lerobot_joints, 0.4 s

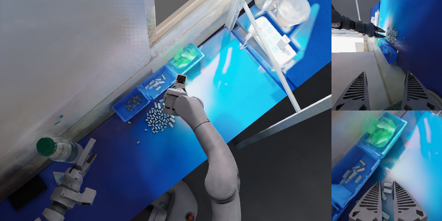R joints 39 -7 -111 -58 152 -35 -50, 631 34 31, 31 5 -95, 14 -99 0, 36. L joints 150 78 -2 -165 43 71 35, 281 255 150, 93 0 -37, -37 2 -93, 119. Camera 271 -54 1393, 20 8 -98, 38 -93 0
{"right_j1.pos": 39.5, "right_j2.pos": -6.6, "right_j3.pos": -111.2, "right_j4.pos": -58.0, "right_j5.pos": 151.7, "right_j6.pos": -35.2, "right_j7.pos": -50.4, "right_grip.pos": 30, "left_j1.pos": 149.6, "left_j2.pos": 77.9, "left_j3.pos": -2.0, "left_j4.pos": -165.5, "left_j5.pos": 43.2, "left_j6.pos": 71.4, "left_j7.pos": 34.5, "left_grip.pos": 99}

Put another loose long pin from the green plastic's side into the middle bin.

{"right_j1.pos": 40.4, "right_j2.pos": -5.0, "right_j3.pos": -115.5, "right_j4.pos": -56.9, "right_j5.pos": 153.4, "right_j6.pos": -34.3, "right_j7.pos": -47.6, "right_grip.pos": 31, "left_j1.pos": 149.6, "left_j2.pos": 77.9, "left_j3.pos": -2.0, "left_j4.pos": -165.5, "left_j5.pos": 43.2, "left_j6.pos": 71.4, "left_j7.pos": 34.5, "left_grip.pos": 99}
